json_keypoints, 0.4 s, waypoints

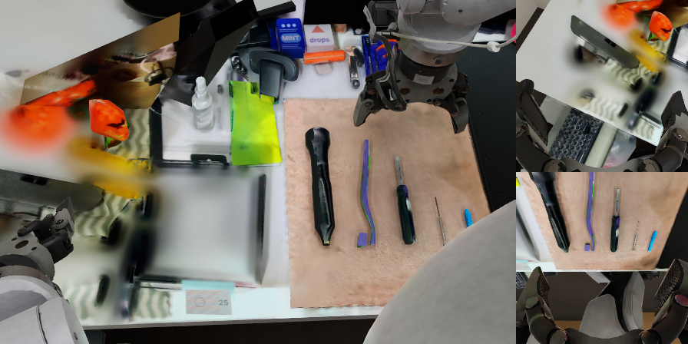R 347 -222 161, -2 1 -100, -55 -84 0, 119. L 459 251 222, 81 -11 -57, -14 -99 -1, 121. Camera 74 194 842, 41 -28 -87, -57 -82 0
{"right": {"points": [349.5, -223.3, 280.5, 385.3, -163.2, 160.6, 309.1, -279.9, 160.4]}, "left": {"points": [361.5, 264.0, 290.5, 449.5, 181.6, 221.2, 468.7, 320.9, 222.6]}}

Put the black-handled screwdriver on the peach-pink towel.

{"done": true}
